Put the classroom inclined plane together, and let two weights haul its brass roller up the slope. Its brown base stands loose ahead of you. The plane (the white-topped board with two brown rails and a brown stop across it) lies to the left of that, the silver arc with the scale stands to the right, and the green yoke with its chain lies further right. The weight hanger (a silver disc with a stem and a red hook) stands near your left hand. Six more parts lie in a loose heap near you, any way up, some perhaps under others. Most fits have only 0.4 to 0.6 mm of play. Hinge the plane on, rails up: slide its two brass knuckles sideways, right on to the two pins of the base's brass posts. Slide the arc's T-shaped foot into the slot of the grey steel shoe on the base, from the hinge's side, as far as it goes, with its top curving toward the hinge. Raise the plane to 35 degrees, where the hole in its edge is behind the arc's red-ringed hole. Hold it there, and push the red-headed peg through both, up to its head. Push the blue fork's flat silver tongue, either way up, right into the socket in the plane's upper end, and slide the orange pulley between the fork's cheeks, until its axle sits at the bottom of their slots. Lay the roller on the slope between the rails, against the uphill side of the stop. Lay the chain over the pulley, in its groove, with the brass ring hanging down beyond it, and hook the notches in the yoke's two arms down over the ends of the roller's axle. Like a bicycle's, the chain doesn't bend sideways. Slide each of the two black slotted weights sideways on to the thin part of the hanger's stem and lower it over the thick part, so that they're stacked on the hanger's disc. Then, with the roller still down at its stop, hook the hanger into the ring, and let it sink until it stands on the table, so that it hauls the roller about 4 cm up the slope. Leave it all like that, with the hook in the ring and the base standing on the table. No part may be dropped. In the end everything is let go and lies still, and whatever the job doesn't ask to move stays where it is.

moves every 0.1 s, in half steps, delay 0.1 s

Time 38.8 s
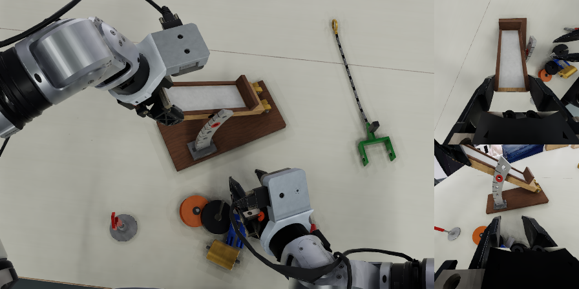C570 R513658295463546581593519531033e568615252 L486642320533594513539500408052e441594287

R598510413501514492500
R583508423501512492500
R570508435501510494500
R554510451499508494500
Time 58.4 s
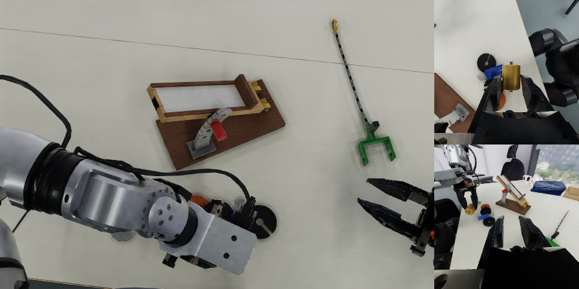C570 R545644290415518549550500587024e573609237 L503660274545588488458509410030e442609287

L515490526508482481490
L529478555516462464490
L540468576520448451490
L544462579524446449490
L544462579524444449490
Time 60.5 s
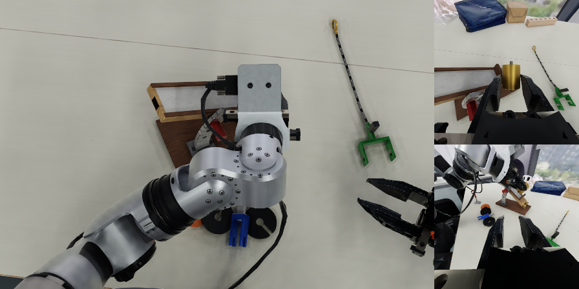C570 R545644290415518549550500587024e573609237 L516645325507560580599489500030e474635275

L476520517439452514490
L468520518448458521490
L464522517454464522490
L480520505468476514490
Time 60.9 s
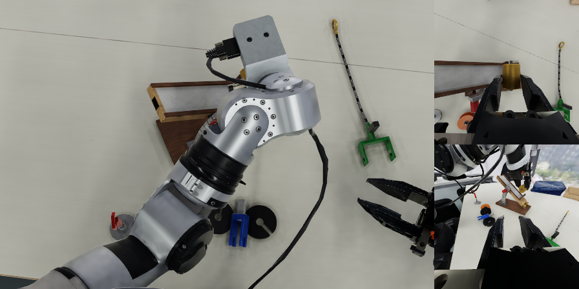C570 R545644290415518549550500587024e573609237 L512647329483585549595500533030e488621276

L488514502477484511490
L492506501489490507490
L494500503495496507490
L497498504
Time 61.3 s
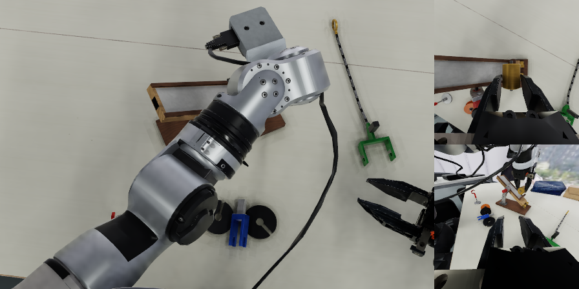C570 R545644290415518549550500587024e573609237 L511649328477590537592507540030e489610280

L495492509505502505490
L497490508507502505490
L497486510509502505490
L497486508509502505490
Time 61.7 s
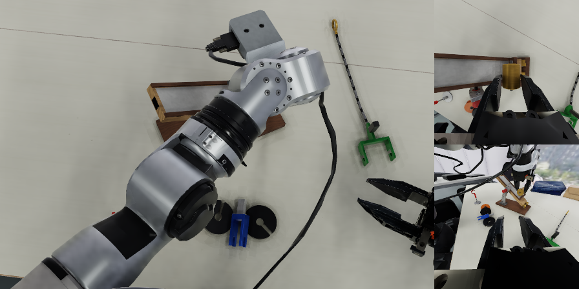C570 R545644290415518549550500587024e573609237 L511650328476590536591508540030e489608281

L499490506
L501494504
hold
hold
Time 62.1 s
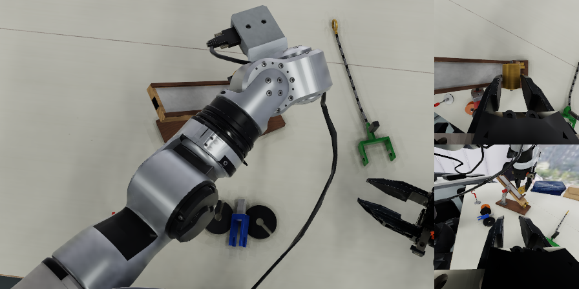C570 R545644290415518549550500587024e573609237 L511649329475589539592508539030e489608280

hold
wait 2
L492504503502496500490
L488508504
L488508504502496502490
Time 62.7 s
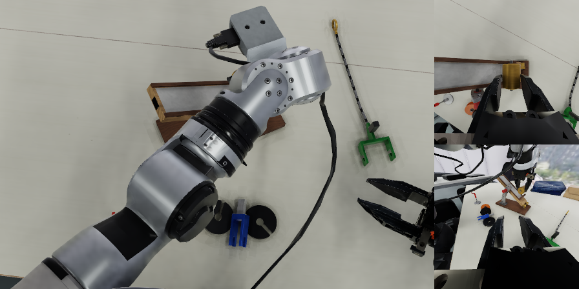C570 R545644290415518549550500587024e573609237 L510649329475589538591508540030e489609280

L494508501
L494512497
L496512497
L498506498
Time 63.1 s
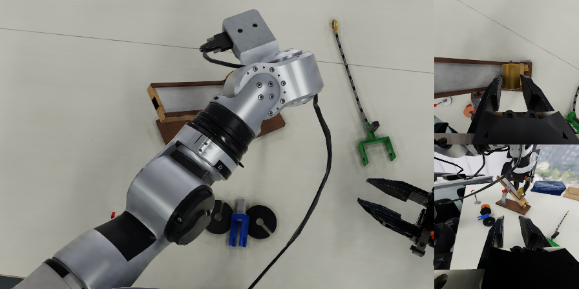C570 R545644290415518549550500587024e573609237 L508652329474589538590508542030e488613280

L498506498
L498510496
L498510496
L498506498
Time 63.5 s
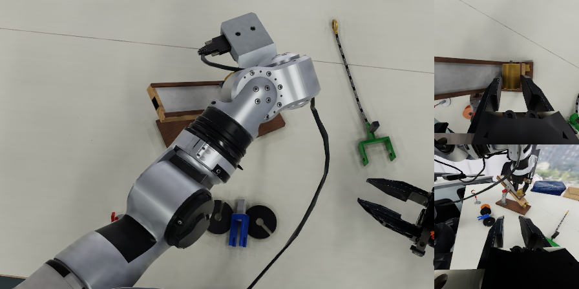C570 R545644290415518549550500587024e573609237 L508652329474589539590508542030e488614280

hold
hold
hold
hold
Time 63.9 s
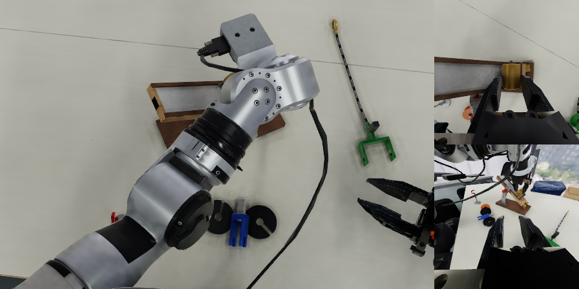C570 R545644290415518549550500587024e573609237 L508653329474588539591508542030e488615279

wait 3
L502498500
L502496500502500500490
L502498500
L500500500
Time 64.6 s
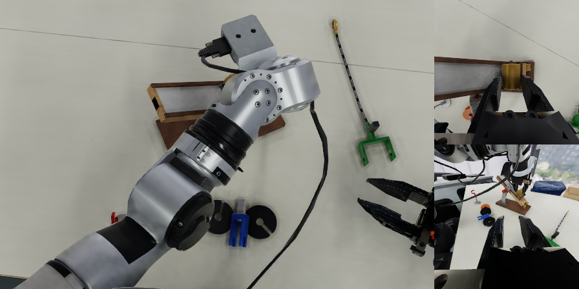C570 R545644290415518549550500587024e573609237 L508653329474588539591508541030e488615279

hold
hold
hold
hold
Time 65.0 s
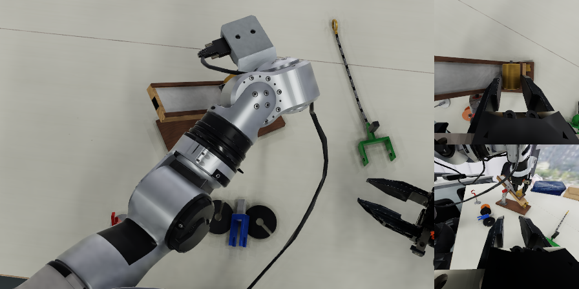C570 R545644290415518549550500587024e573609237 L508653329474588540591508541030e488616279

L500500500500500500514
L500500500500500500507
hold
hold
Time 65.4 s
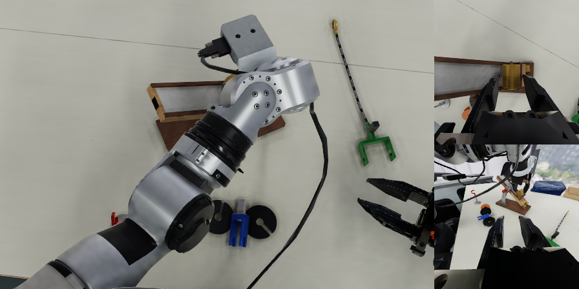C570 R545644290415518549550500587024e573609237 L508653329474588540591508542038e488616279

L506472497
L514440496
L529438502503522496500
L533458508507542495500e511494493
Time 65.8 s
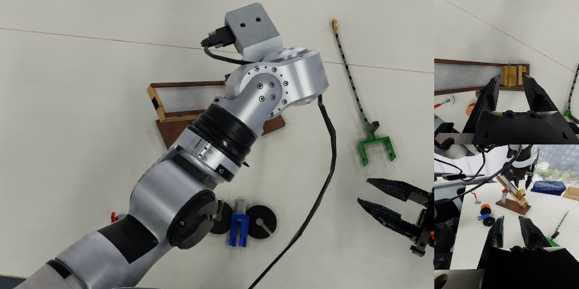C570 R545644290415518549550500587024e573609237 L510646330475587542591507540037e489613279

L539482521515560492500
L541488535519568492500
L536500532522572495504
L539500523524574501500
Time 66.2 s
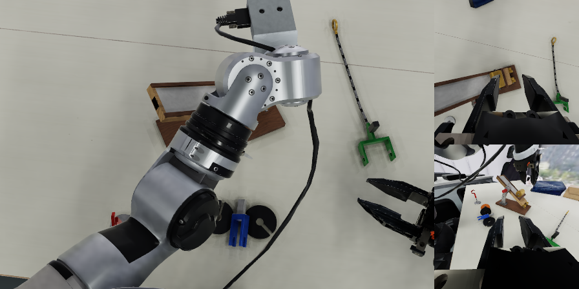C570 R545644290415518549550500587024e573609237 L516642334496584554600500508037e489614279

L538500501531574508505
L531498488536570516500
L526496470543568519506
L523492463547564522500
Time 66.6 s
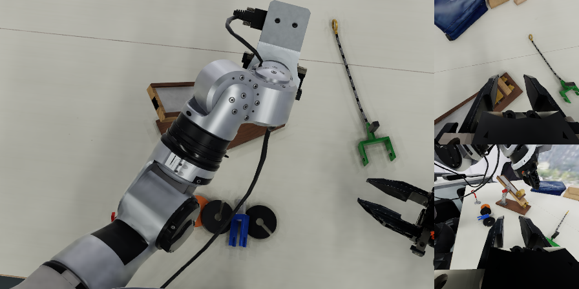C570 R545644290415518549550500587024e573609237 L520644335517574565594507468043e483622279

L522496435548564516507
L521502411547566508505
L509508384534564500506
L501512369522560497500
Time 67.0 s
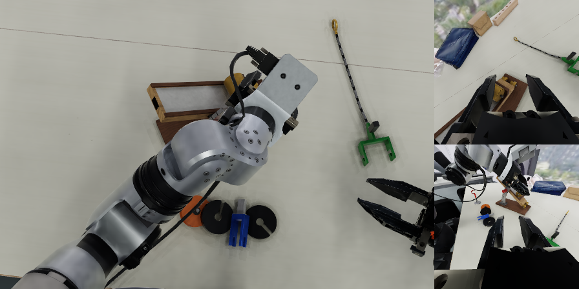C570 R545644290415518549550500587024e573609237 L520646323537554575573532440052e470635276

L475522370495554509506
L451530383479548523500
L428538396464544535505
L417546400457542542500
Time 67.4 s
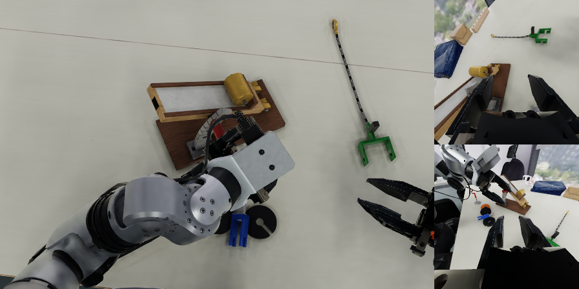C570 R545644290415518549550500587024e573609237 L514650305550561562552536422058e458639274

L431540404454538534500
L439538415455530530500
L458526437468520520500
L473520449473514511500
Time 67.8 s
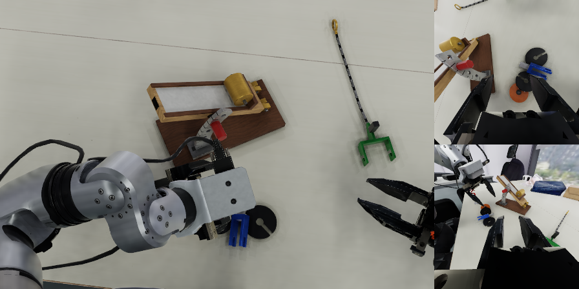C570 R545644290415518549550500587024e573609237 L501656293543582538526529408060e445629281

L489512463480508505500
L492506483488502502500e485470508
L499498492492498499500
L502498500496496499500
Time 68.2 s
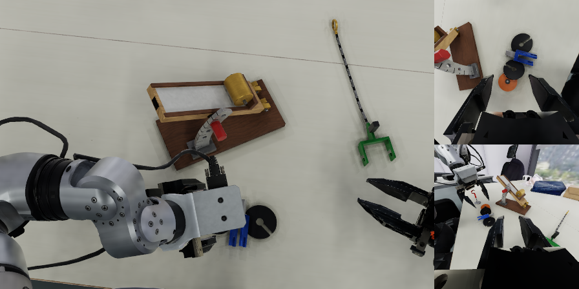C570 R545644290415518549550500587024e573609237 L497659286541588526518520404060e441622283

L504496503498496496500
L503496506498496496500
L503494508498496496500
L503494508
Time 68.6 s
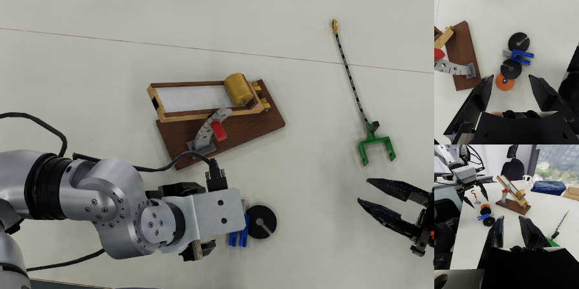C570 R545644290415518549550500587024e573609237 L498659285541588525518519403060e441621284

L501498506
hold
hold
hold
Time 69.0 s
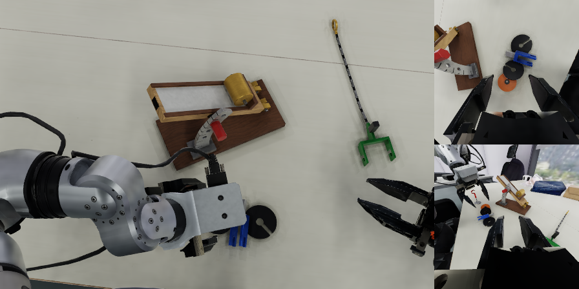C570 R545644290415518549550500587024e573609237 L498659286541587526520519404060e441621283

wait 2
L502504498501502492500
L504508498502506482500
L506508503505508475500
L509502511509508475500e459514465
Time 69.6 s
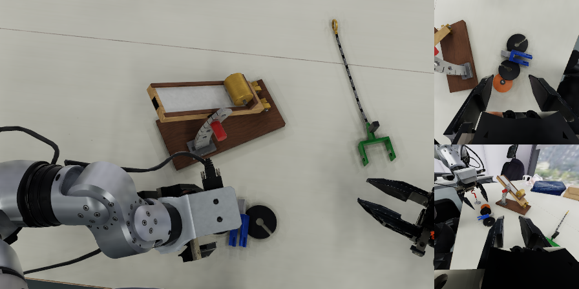C570 R545644290415518549550500587024e573609237 L498661284547586522519514403060e438624281

L514514516510506483500e477508479
L518530514509504491500
L521542505
L515542508
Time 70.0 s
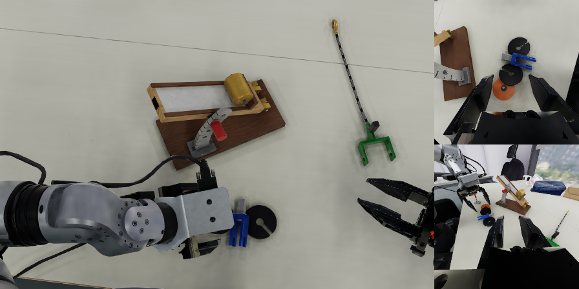C570 R545644290415518549550500587024e573609237 L500665286555581523518516403060e434627276

L509528505
L504516501
L502504498
L502498498
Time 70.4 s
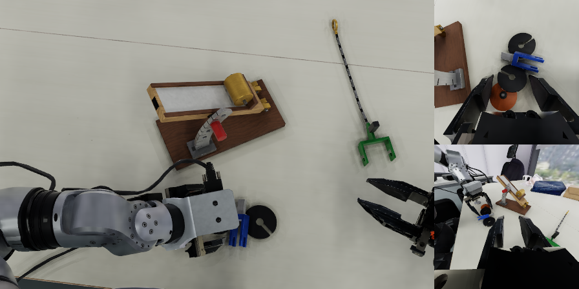C570 R545644290415518549550500587024e573609237 L501669287554580524518517403060e435629276

L501496496500500498479
L501498496500500498479
L503498496500502498488
L504498498500502500491
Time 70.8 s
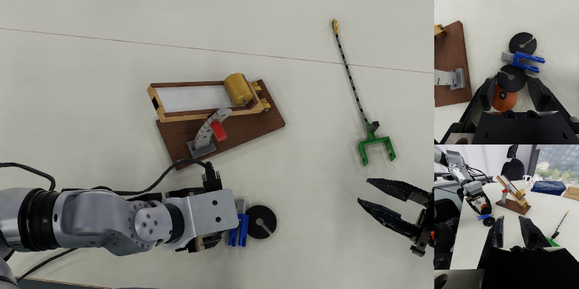C570 R545644290415518549550500587024e573609237 L501669288554580525519517403049e435629275

L503498496500502500491
L501498496500502500491
L494488501
L490478501
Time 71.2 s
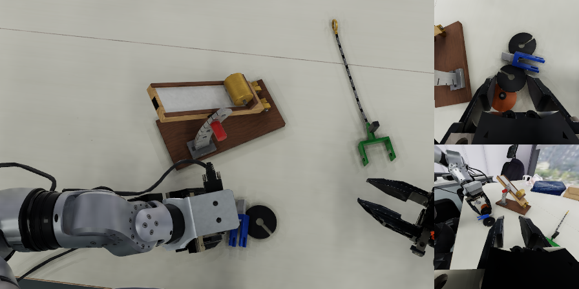C570 R545644290415518549550500587024e573609237 L501669288554580525519517403049e435629276

L490456503
L496438502
L498454500
L498478498
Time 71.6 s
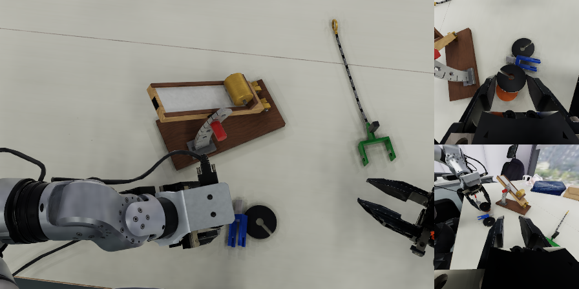C570 R545644290415518549550500587024e573609237 L500661288555580525518517403049e434626277

L498496500
L500498502
L500498502
hold
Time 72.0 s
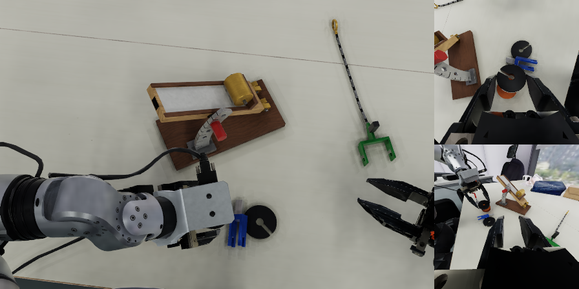C570 R545644290415518549550500587024e573609237 L499661288554580524518517403049e435625278

hold
hold
L474502467499500492490
L447504432496502484490
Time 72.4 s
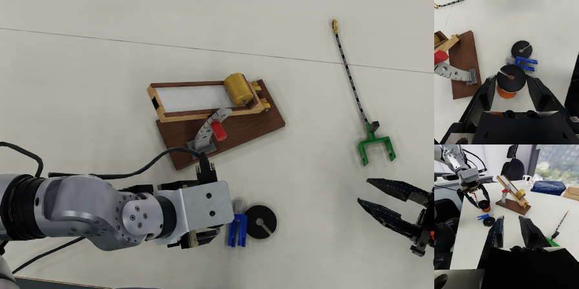C570 R545644290415518549550500587024e573609237 L499661287555580524518516403049e433624277

L444502425498504482490
L470488439504506481490
L480494438498506482490
L471510413482502484490
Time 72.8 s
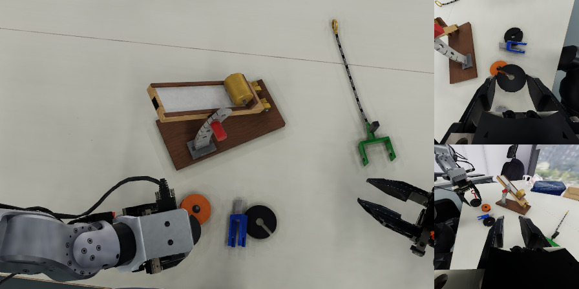C570 R545644290415518549550500587024e573609237 L490660281560575527518520404049e421611270

L448524408474500487490
L435522420474498487490
L438516437482498486490
L449510448490506485490
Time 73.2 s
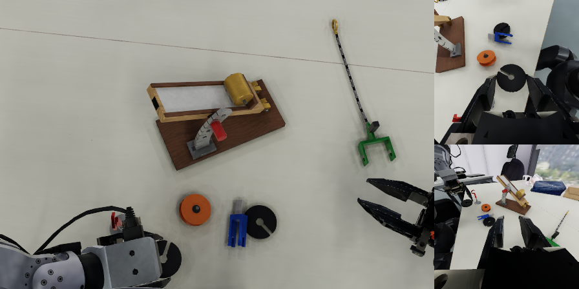C570 R545644290415518549550500587024e573609237 L482662271566572523521512403049e420598268

L450508472492508483490
L449508492492508481490e486492451
L447508509492506481490e490500471
L448506517494506483490
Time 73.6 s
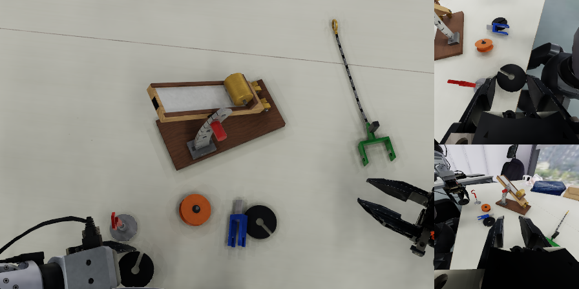C570 R545644290415518549550500587024e573609237 L473664268573566518520505402049e416596258

L461504529498504484490
L469508526495500489490
L477512521493498491490
L476512519493498495490
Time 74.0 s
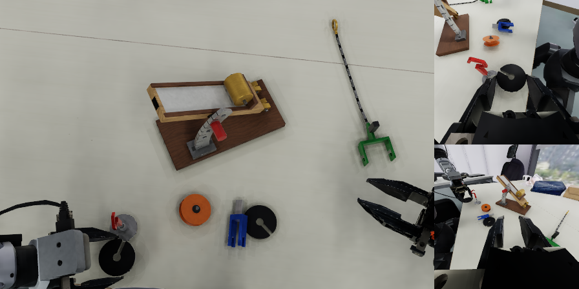C570 R545644290415518549550500587024e573609237 L467664273579560515516504401049e415598259

L481510510494498497490
L485508506494498499490
L490506497
L491506493e497504490
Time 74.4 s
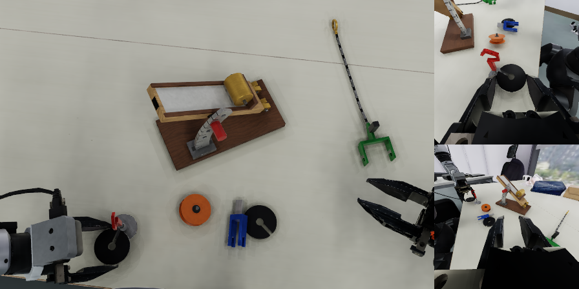C570 R545644290415518549550500587024e573609237 L465665277581558514516502401049e416600261

L493506491e495502489
L493504495
L496502499
L495504493
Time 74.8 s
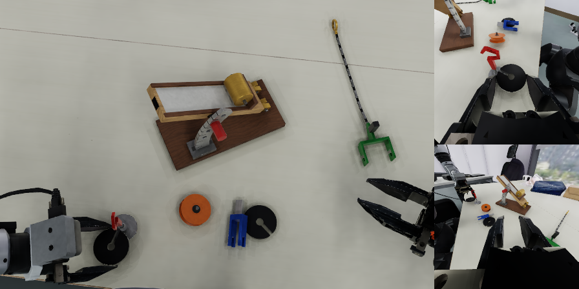C570 R545644290415518549550500587024e573609237 L465665276581558514516501401049e416600260

L495504493
L497502494
hold
hold
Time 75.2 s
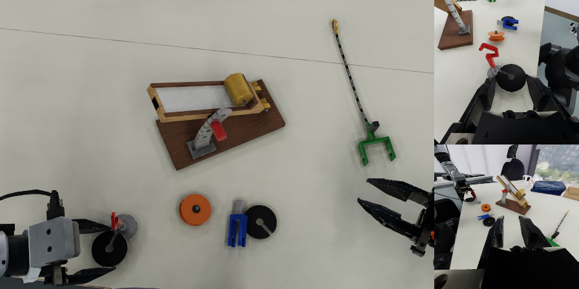C570 R545644290415518549550500587024e573609237 L464666276580558514517500401049e416600260

hold
hold
L501500508502500500490
L502500516504500501490
L504500518
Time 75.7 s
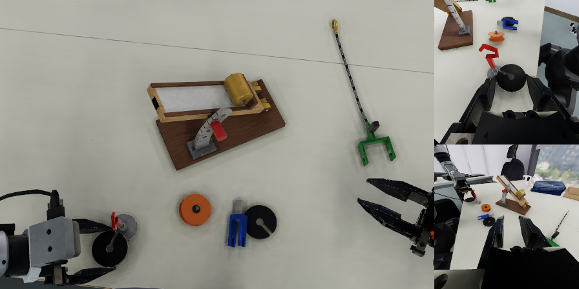C570 R545644290415518549550500587024e573609237 L465666276580558514517500401049e416600260

L504502516
L504500514
L504500514
L506500517
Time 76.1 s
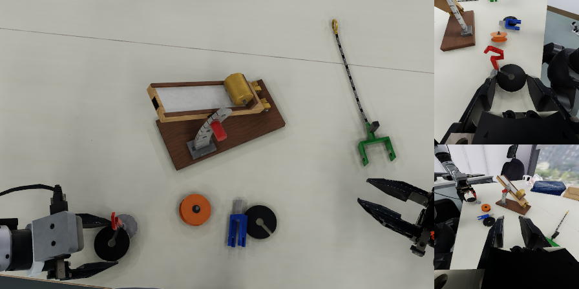C570 R545644290415518549550500587024e573609237 L465666278580558514517501401049e416600261

L507500519
L507500523
L507500525
L507500525
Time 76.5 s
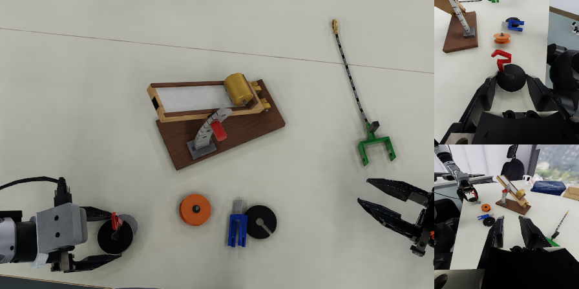C570 R545644290415518549550500587024e573609237 L466666280580558514517501401049e416601262

L507498523
L505500520
L504500516
L504502512
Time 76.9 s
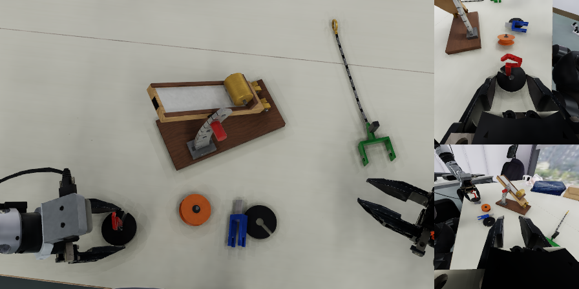C570 R545644290415518549550500587024e573609237 L467666283580558514517500401049e417601263

L501502510
L501504508
L499504508
L501502506
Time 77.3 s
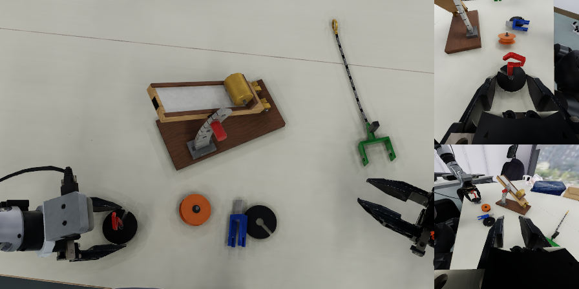C570 R545644290415518549550500587024e573609237 L467667283580559514517501401049e417602264

L501504504
L501504504
L501506504
L501506504
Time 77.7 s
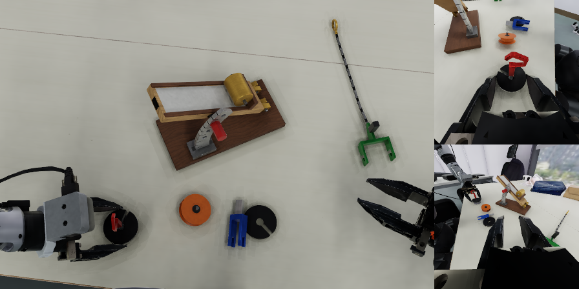C570 R545644290415518549550500587024e573609237 L467667283580558514517501401049e417602264

L501506504
L501506504
L501508504
L501508504
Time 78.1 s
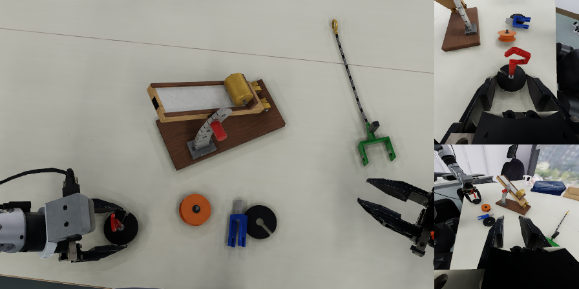C570 R545644290415518549550500587024e573609237 L467669283580559514517500401049e417603265

L501506504
L501504504
L502504504
L503502506
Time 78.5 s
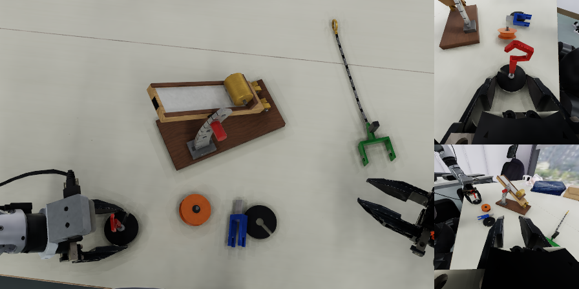C570 R545644290415518549550500587024e573609237 L467670283580559514517500402049e418604265

L501502504
hold
hold
hold
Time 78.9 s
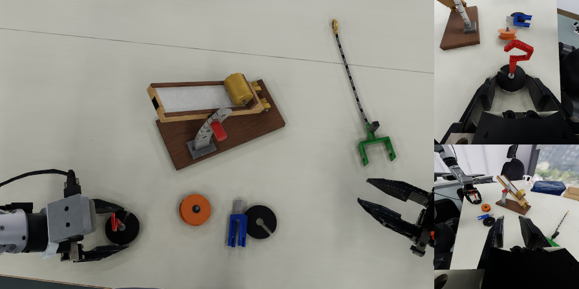C570 R545644290415518549550500587024e573609237 L467670284580558514517501402049e418605265

hold
L500500502500500500514
L500500500500500500513
L500500500500500500509
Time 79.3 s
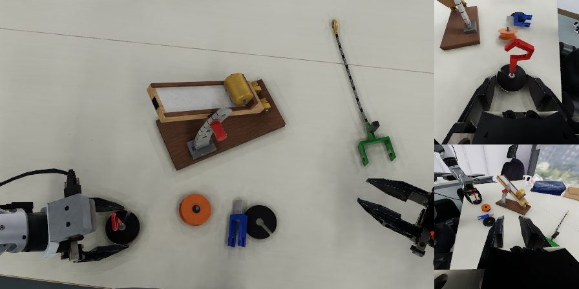C570 R545644290415518549550500587024e573609237 L467670284580558515517501402055e418605266

hold
L477478495
L454456490
L489436493497508510500
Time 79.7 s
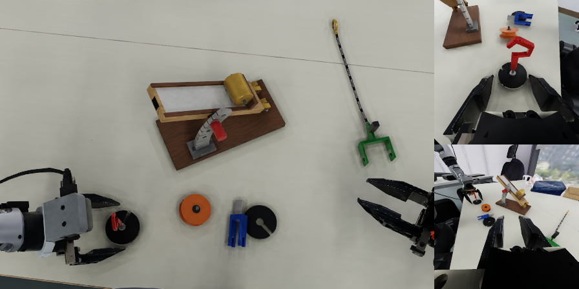C570 R545644290415518549550500587024e573609237 L465668284579559515518502402060e417603264

L540434499494516519500
L577454500491516523500
L584478493489514524500
L586494493491512521500
